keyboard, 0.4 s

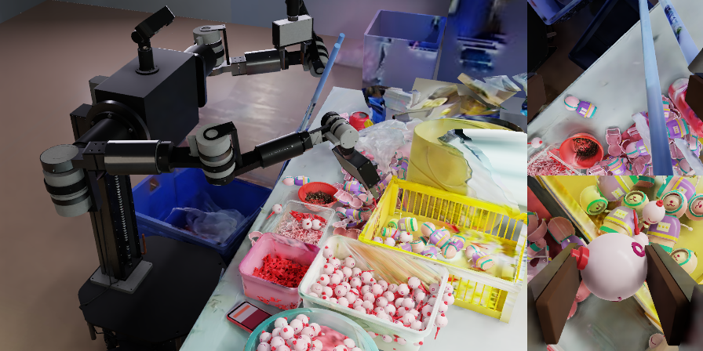R 319 1054 1455, 47 87 12, 42 -10 -90, 31. L 106 911 2055, 2 100 1, 88 -2 47, 74. Camera 1271, 0 56 83, 100 0 0

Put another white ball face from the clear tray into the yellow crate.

R> d55 f54 s30 i9 e20 l7 x12
